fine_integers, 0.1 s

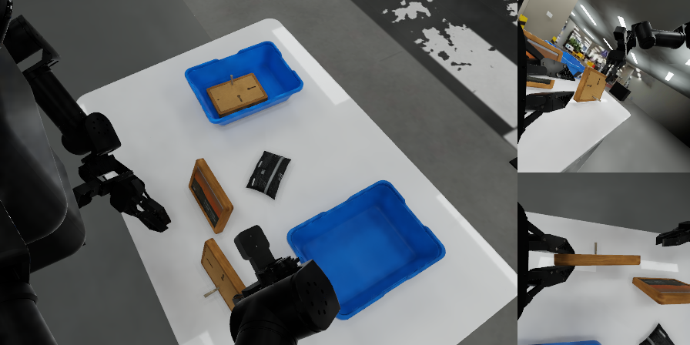R 249 -294 110, -27 32 -91, 96 9 -26, 21. L 164 -46 87, 37 -92 -11, -57 -13 -81, 19. Camera 203 -455 934, 24 43 -87, 87 -50 -1
24911,-29369,11023,-18724,-19544,-640,2112,16357,-4553,8657,10734,-19576,19768,1940

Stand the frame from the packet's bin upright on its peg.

25455,-30340,11387,-17573,-22184,-2628,0,18633,1689,8952,12288,-19081,19178,2416
